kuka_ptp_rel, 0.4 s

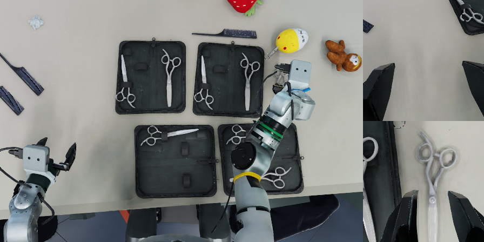R joints -74 -14 -56 36 -84 67 60, 375 -330 47, 50 -15 -85, -28 -96 0, 34. L joints 27 57 47 -32 -58 50 -13, 267 273 92, 81 -22 -54, -26 -97 0, 70. Camera 152 -9 845, 19 -4 -98, -9 -100 2

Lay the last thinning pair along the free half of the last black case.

R: PTP_REL {A1 -0.08, A2 -0.18, A3 -1.44, A4 1.48, A5 1.24, A6 -0.97, A7 -2.36}
R: GRIP(34.0)
